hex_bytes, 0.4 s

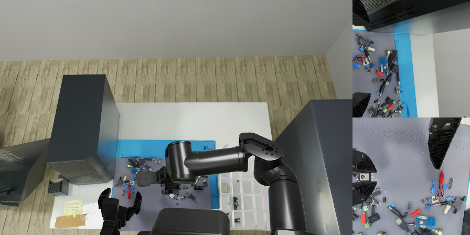R -61 1199 236, -20 98 -3, -13 0 99, 14. L -217 1156 222, 9 57 82, 99 2 -13, 105. Camera 1263, -1 91 42, 100 1 0

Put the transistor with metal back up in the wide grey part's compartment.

6186DA7227FF7FF800EDD800800800800800800000
